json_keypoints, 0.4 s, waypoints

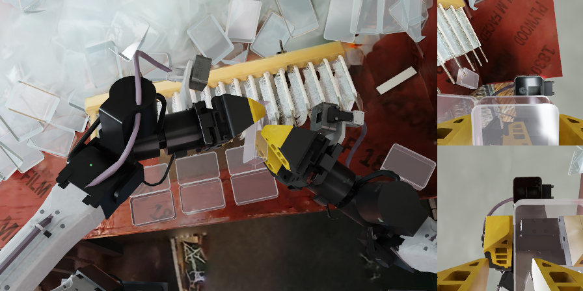R 226 10 310, 47 80 37, 15 34 -93, 32. L 263 34 289, 32 -91 -27, -16 -33 93, 58. Camera -4 -4 933, 32 12 -94, 4 -99 -12
{"right": {"points": [169.6, -86.4, 264.6, 221.6, 0.7, 333.9, 229.6, 18.7, 285.3]}, "left": {"points": [224.9, 143.1, 321.3, 257.0, 21.1, 325.7, 269.7, 47.0, 252.9]}}

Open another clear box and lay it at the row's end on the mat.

{"right": {"points": [171.0, -80.3, 260.7, 220.3, 11.5, 324.6, 226.8, 26.4, 281.5]}, "left": {"points": [224.7, 142.5, 319.8, 257.5, 22.7, 317.8, 267.8, 44.0, 257.6]}}
